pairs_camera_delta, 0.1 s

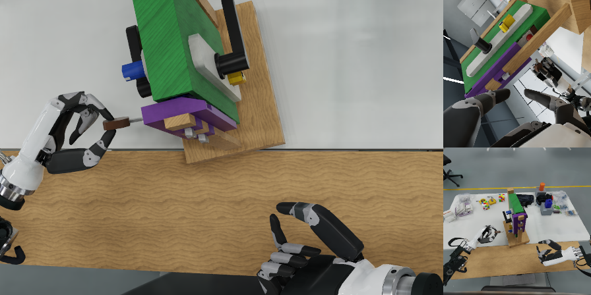R 64 75 648, -61 -72 33, -31 60 74, 17, tips -4 117 203, -4 155 208, -13 120 143, -34 125 144, -52 130 146. L -145 -30 741, 98 -6 -20, -10 -98 -16, 10, tips 10 120 204, 12 152 207, 20 119 144, 41 125 145, 59 131 146. Camera 859, -21 -8 -97

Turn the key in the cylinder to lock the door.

R: position x=-1 y=-5 z=-4 rotation rx=+0.9 ry=+0.0 rz=-0.2 grip=+7 thumb thumb_x=+0 thumb_y=+1 thumb_z=+0 index index_x=+0 index_y=-1 index_z=+0 | L: position x=+1 y=-9 z=+2 rotation rx=-6.1 ry=+7.5 rz=-0.3 grip=-10 thumb thumb_x=+0 thumb_y=+0 thumb_z=+0 index index_x=+0 index_y=+0 index_z=+0 middle middle_x=+0 middle_y=+0 middle_z=+0
